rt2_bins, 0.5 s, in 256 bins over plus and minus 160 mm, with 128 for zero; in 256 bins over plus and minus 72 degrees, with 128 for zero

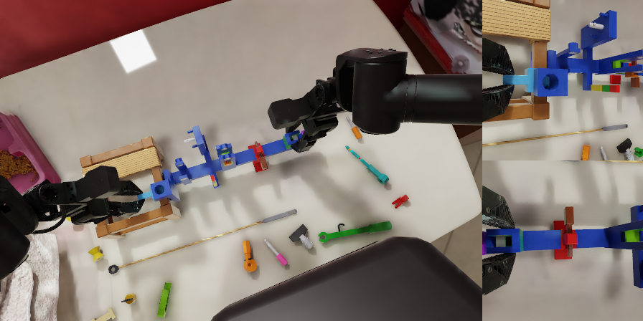R 378 -179 96, 1 25 -97, 100 -3 0, 30. L 354 211 132, 1 -49 -87, -100 2 -2, 13. Camera 168 29 942, 23 -8 -97, -33 -94 0

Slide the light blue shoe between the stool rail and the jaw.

0 128 127 128 129 127 128 137 128 127 129 128 128 128 182
